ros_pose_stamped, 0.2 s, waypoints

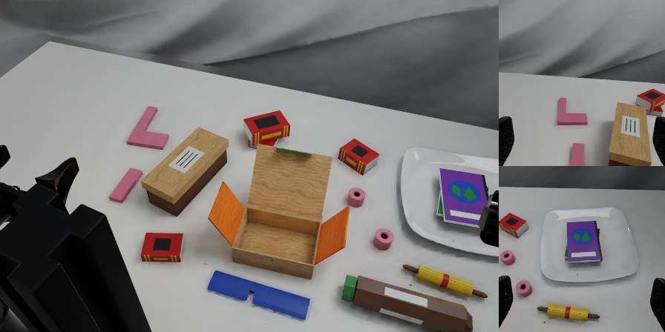R 261 -296 258, 83 1 -56, 1 -100 0, 100. L 179 307 223, 99 4 -14, 5 -100 4, 100. Camera -100 -86 616, 66 23 -72, 32 -95 0
right_pose: {position: {x: 0.2609, y: -0.2960, z: 0.2579}, orientation: {x: -0.884, y: -0.005, z: -0.467, w: 0.005}}
right_gripper: {position: 0.0998}
left_pose: {position: {x: 0.1790, y: 0.3073, z: 0.2233}, orientation: {x: -0.753, y: -0.033, z: -0.657, w: 0.001}}
left_gripper: {position: 0.0998}

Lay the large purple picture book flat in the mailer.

right_pose: {position: {x: 0.3232, y: -0.2961, z: 0.2476}, orientation: {x: -0.921, y: -0.018, z: -0.389, w: -0.001}}
